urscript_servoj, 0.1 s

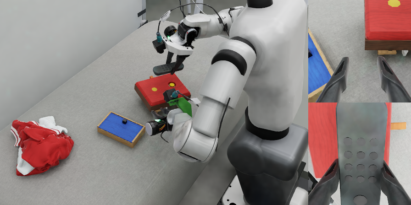R joints -52 -29 59 -15 44 -8 83, 271 -45 129, 27 20 -94, 82 -56 12, 35. L joints -12 47 -61 -12 -36 24 -12, 225 103 76, 82 -49 -30, -52 -85 -6, 28. Camera -232 934 895, 38 -67 -64, -87 -50 1
servoj([-0.9111, -0.5090, 1.0281, -0.2703, 0.7599, -0.1480, 1.4498]) # right
rq_move(37) # right
servoj([-0.2105, 0.8120, -1.0705, -0.2013, -0.6198, 0.4209, -0.2009]) # left
rq_move(80) # left

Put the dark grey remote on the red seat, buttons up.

servoj([-0.9430, -0.4685, 1.0510, -0.2394, 0.7669, -0.1324, 1.4500]) # right
rq_move(255) # right
rq_move(72) # left
